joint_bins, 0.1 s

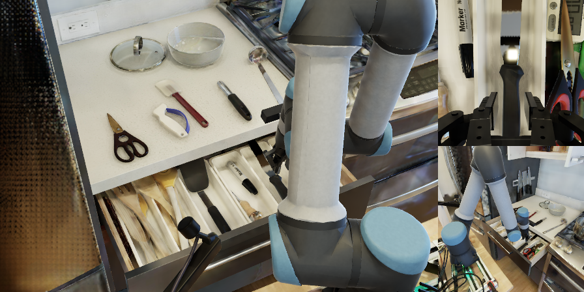R joints -210 -60 136 -174 -85 -29, 461 -86 -48, 16 0 -99, -1 -100 0, 28. Camera -374 508 982, 65 -32 -69, -44 -90 0

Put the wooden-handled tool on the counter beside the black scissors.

129 128 127 133 131 128 84
